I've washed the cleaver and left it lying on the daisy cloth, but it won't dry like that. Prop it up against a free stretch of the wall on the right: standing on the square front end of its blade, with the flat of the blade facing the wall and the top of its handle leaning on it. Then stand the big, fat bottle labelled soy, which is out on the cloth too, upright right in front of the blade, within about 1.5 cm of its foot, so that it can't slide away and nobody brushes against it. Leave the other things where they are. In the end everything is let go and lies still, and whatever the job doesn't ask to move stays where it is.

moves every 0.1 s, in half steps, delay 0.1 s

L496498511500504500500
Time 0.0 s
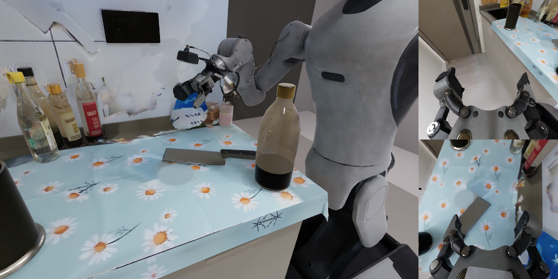C528 R480553413433560456442496582121e551563499 L572545266404526493493500600121e658569336

R502500502 L492494520500506500500
R505500505e494476532 L485488548500514500495e542480494
R505500507e494468542 L477482570500522500495e553472490
R507500513503498504500 L471482595499532496490
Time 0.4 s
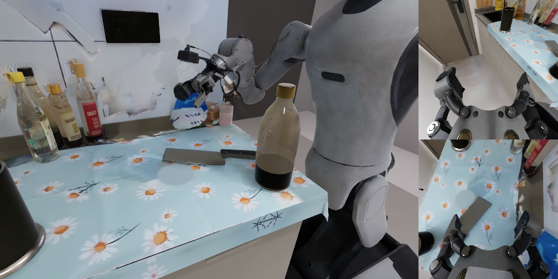C528 R480553413433559455442497582121e550561501 L569542272403524500500500600118e662567335

R510500512 L467476612500536498493
R510502512e511478535 L466472621500538500490
R510500512500498500500e507472537 L469470624502540500493
R509500515 L471470624500542498489e520470457
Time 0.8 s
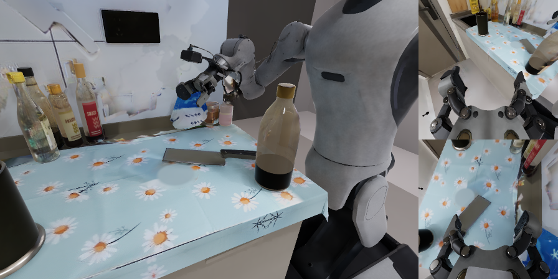C528 R482553415433559454441496581121e551557507 L562536295406524525525499597107e668563331

R509500513500498502500 L473470625500542498493e513470453
R508500509 L477468625500542500490
R505502507e506480523 L479466624500542500493
R503500504e500476522 L483468613500538500490
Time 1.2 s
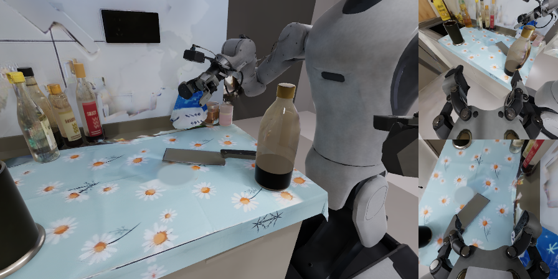C528 R483552417433558454441496580121e553555510 L557530320417524551552499585094e669558322

R501502506 L487470604498536500494
R502502502 L491476583500530502493
L494480566500524502500
L496486544500516500500
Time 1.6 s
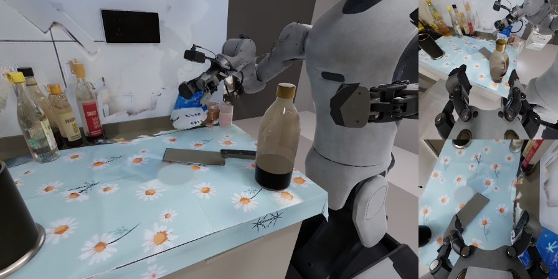C528 R484553418433558454441496580121e553552513 L554524339431524568570499571085e664554312

Re498486513 L497490529498510500500
Re498486513 L498496513e487504496
L499498504e493508503
hold
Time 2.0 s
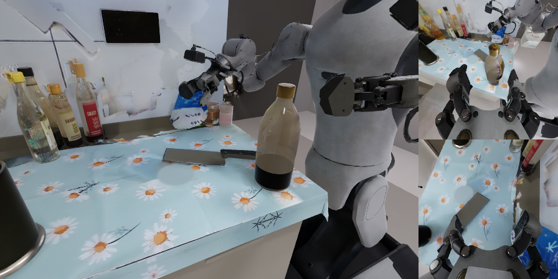C528 R484553418433559454441496580121e553551514 L553523344435524572574499567083e661553309

hold
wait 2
Re495474517
Re488450531
Re484436536
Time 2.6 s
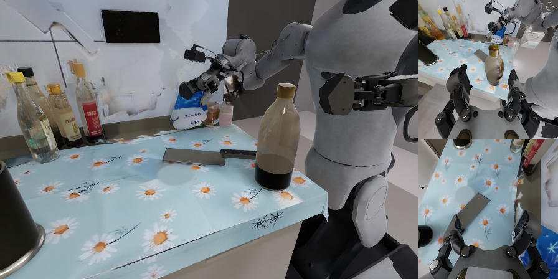C528 R484552417434558453440497580121e552548515 L553523345435524572574499567083e661553309

Re484430534
Re484422534
R499502504e484414532
R497502507e483408530
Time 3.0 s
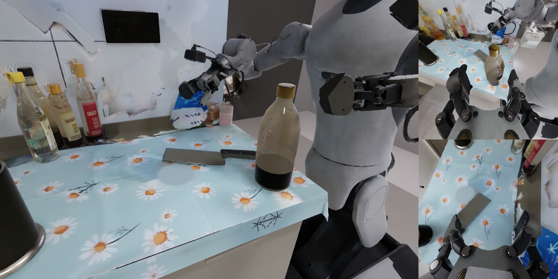C528 R484552416434558453440496580121e548537520 L553523344435524572574499567083e661553309

R498502509e484404525
R494502511e486400521
R494502513e489406516
R489498518500506502500e494420513
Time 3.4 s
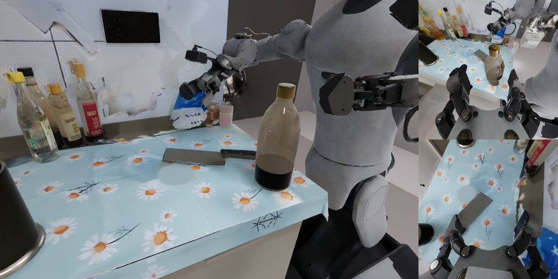C528 R485553415435558452438495578121e545525523 L553523344435524572574499567083e661553309

R489500518498508500500e498430511
R491502518498506500500e500432510
R493502516e499432506
R493502518498506498500e499428506
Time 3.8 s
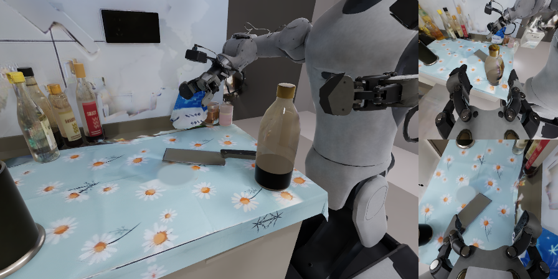C528 R485552415434558452438494578121e544519524 L553523344435524572574499567083e661553309

R493502518498508498500e499422506
R493500516498506500500e496418503
R492498514e494406499
R494500511e493384495
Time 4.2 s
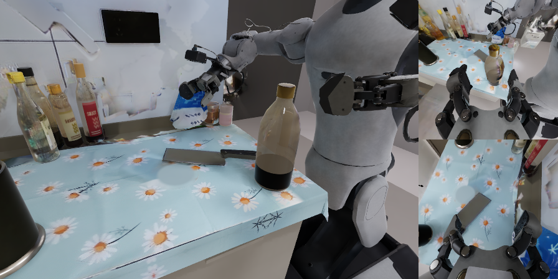C528 R484553416434558453439495579121e544516524 L553523344435524572574499567083e661553309

R496502511e490360490
R496502509e488336480
R498502509e487312472
R496500509e486286460
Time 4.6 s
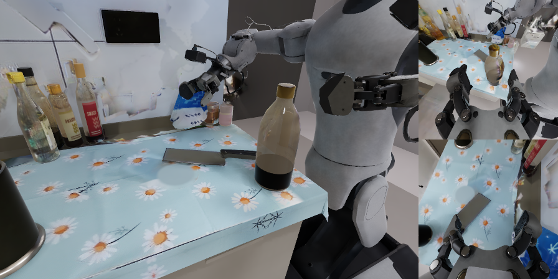C528 R484553416434558453439495579121e544514524 L553523344435524572574499567083e661553309

R496500509e486264448
R496500509e485240434
R496500509e487218419
R498500509e487196403
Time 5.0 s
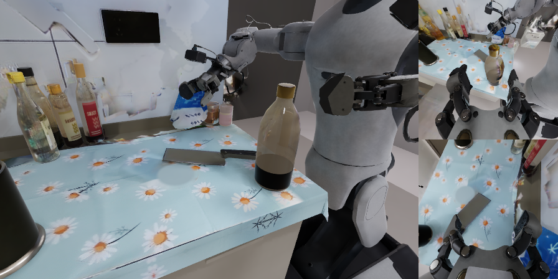C528 R484553416433558453440495580121e544512524 L553523344435524572574499567083e661553309

R498500509e488176386
R498500509e491156367
R496500509e493136347
R496500511e497120325
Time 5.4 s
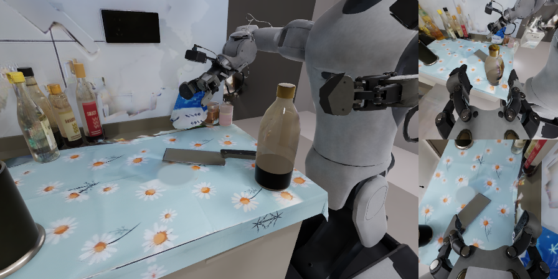C528 R484553416434558452439496579121e543510524 L553523344435524572574499567083e661553309

R494500513e504104306
R491500518e510092284
R488500523502506502500e516082263
R484500532504508501500e526076243
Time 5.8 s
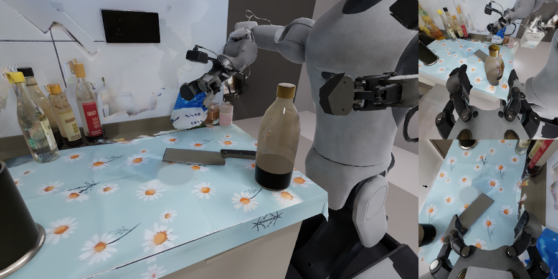C528 R486553413436557450437498578121e541505522 L553523344435524572574499567083e661553309

R478500543507512503500e538076222
R467498559507516505500e550088218
R453494576509522506500e560116230
R440490593510528508500e572152248
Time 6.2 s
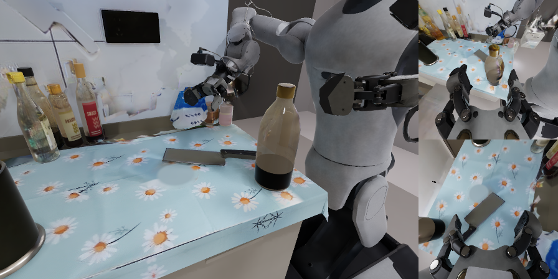C528 R492554405443559443430502571121e537491515 L553523344435524572574499567083e661553309

R421482611510536512500e582196270
R404472624509542517500e589252306
R390458629508546523500e589316351
R392450618507542525500e581380403
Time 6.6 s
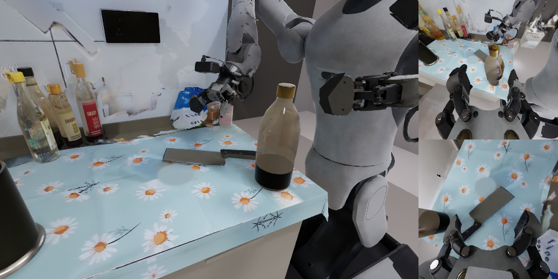C528 R496559404447562442429505570121e537464496 L553523344435524572574499567083e661553309

R418454591508528521500
R445466565505518513500
R452468558502518510500
R452468556500518510500
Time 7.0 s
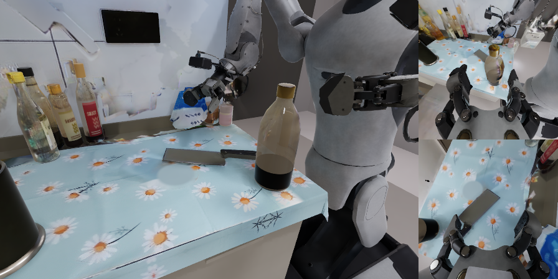C528 R490557410440561449434498575121e542453484 L553523344435524572574499567083e661553309

R452468556500518510500
R454468556500518512500
R464476544500514508500
R479486530501508504500
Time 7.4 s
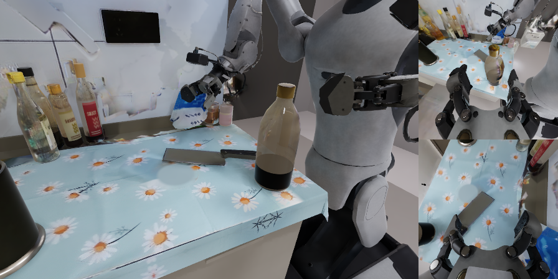C528 R486554414435559452438496578121e544452485 L553523344435524572574499567083e661553309

R487492519
R492494510
R495498505
R497498505
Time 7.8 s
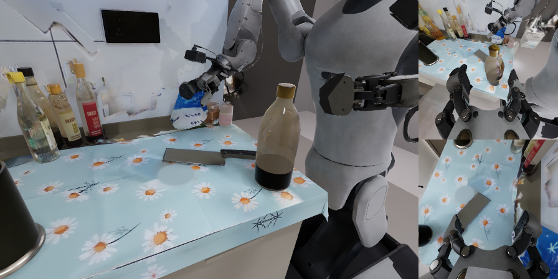C528 R484553417433558453440496580121e546451486 L553523344435524572574499567083e661553309

hold
hold
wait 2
R503502495500504498500
R507502493501506496500
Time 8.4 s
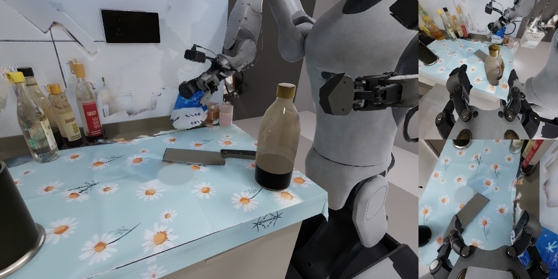C528 R484553418433558454441495581121e546451486 L553523344435524572574499567083e661553309

R520506478504510487486
R529510472504516481486
R544508455506520477475
R552508451507524472482
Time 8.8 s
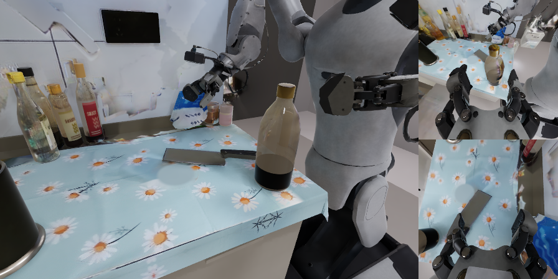C528 R487554415434566464451499587106e545450483 L553523344435524572574499567083e661553309

R563514447507524472477
R566520453507524472486
R572534460508524470484
R573540466508526470490
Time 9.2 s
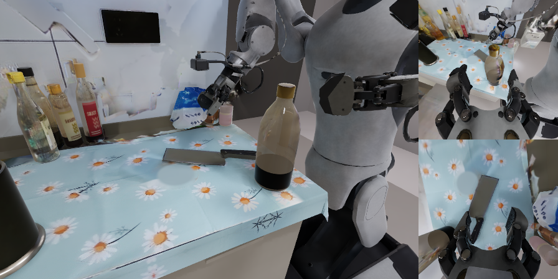C528 R499558407444581480470502595079e543450473 L553523344435524572574499567083e661553309

R578550473508526470491
R581554476509526472495
R578550481507524474494
R572544482508520476500
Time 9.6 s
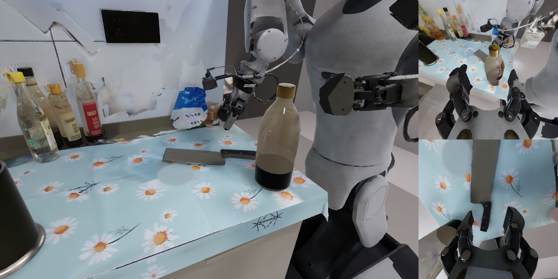C528 R514568403460592495491501600068e540451460 L553523344435524572574499567083e661553309

R558534485504516481500
R546526485503512485500
R533518490502508489500
R521512492503506493500
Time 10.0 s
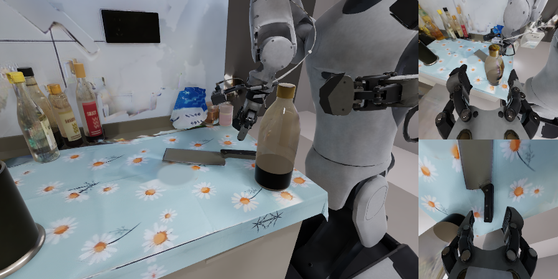C528 R525574400472596502503498600066e539453451 L553523344435524572574499567083e661553309

R509506494e505500485
R503502495
hold
hold
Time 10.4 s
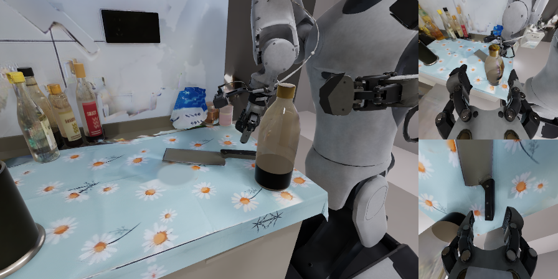C528 R527575400474597504504497600066e539454448 L553523344435524572574499567083e661553309

hold
R498510500
R494520503
R489542506
R483558507500498500500
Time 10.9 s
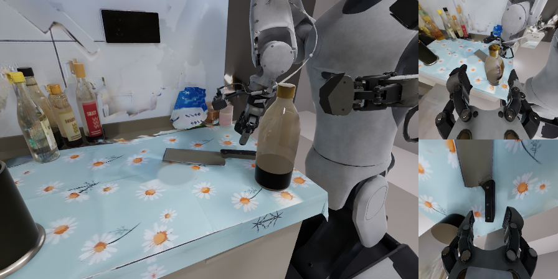C528 R525578399474597503505498600066e538455447 L553523344435524572574499567083e661553309

R485560507
R489552506
R493538503
R495528505
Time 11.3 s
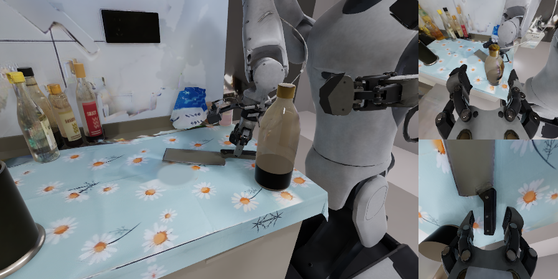C528 R522588400474597503504498600066e533461443 L553523344435524572574499567083e661553309

R498514502
R500506502
hold
hold
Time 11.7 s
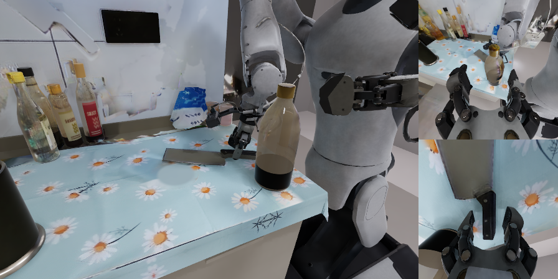C528 R522590401474597503504498600066e532463441 L553523344435524572574499567083e661553309

R500500500500500500460
R500500500500500500460
R500500500500500500460
R500500500500500500466
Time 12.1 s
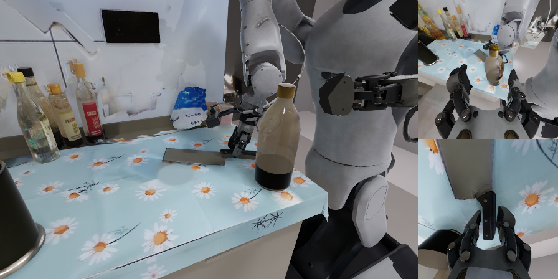C528 R522590401474597503504498600033e532463441 L553523344435524572574499567083e661553309

R500500500500500500470
R500500500500500500470
R500500500500500500470
R500490500
R500480500
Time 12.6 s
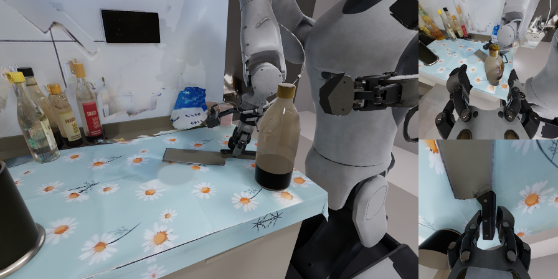C528 R522590401474597503504498600031e532463442 L553523344435524572574499567083e661553309

R491450498500494500490
R485428495500492500471
R468412502502484500472
R462408515507478497472
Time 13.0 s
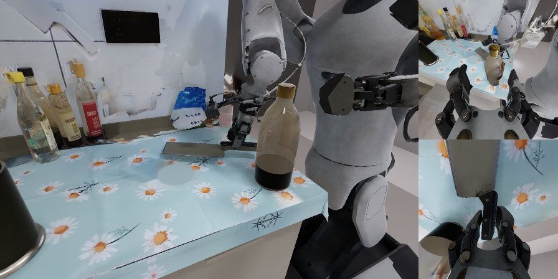C528 R521581402476597505498495600029e534458448 L553523344435524572574499567083e661553309

R457426533515476491490
R457446539518474488490e514482540
R458458547522474486490e521480516
R453456550526472489490
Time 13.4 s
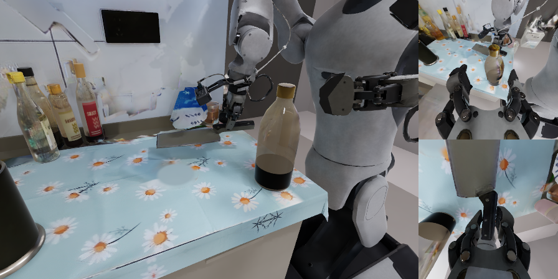C528 R514569409483598513477483596029e536454459 L553523344435524572574499567083e661553309

R448456547526472489490
R449458544524472487490e540474464
R447456543524472489490e540476456
R442450546529472490490
